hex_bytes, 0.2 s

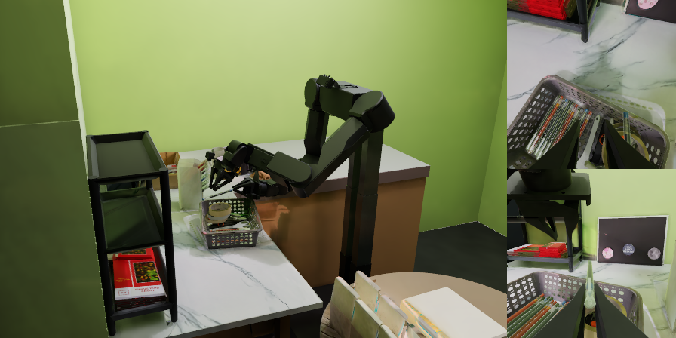R -73 713 1724, -84 -19 -50, -51 0 86, 8. L -149 660 1616, -54 76 -37, -56 0 83, 25. Camera 856, 0 34 94, 100 0 0

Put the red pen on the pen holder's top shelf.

9018BA72D74D70C812FFF7B879C82E7627F18BBBDE
